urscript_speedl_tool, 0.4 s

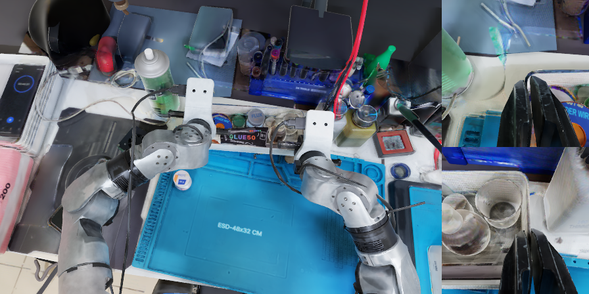R 172 569 257, 7 65 76, 100 0 -9, 2. L -35 557 319, 8 62 78, 100 -1 -10, 2. Camera 620, 0 92 38, 100 0 0

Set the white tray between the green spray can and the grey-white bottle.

speedl(in_tool([0.039, 0.010, 0.051, -0.13, 0.00, 0.12]), a=5) # right
rq_move(255) # right
speedl(in_tool([0.058, 0.021, 0.080, -0.15, -0.03, 0.12]), a=5) # left
rq_move(255) # left
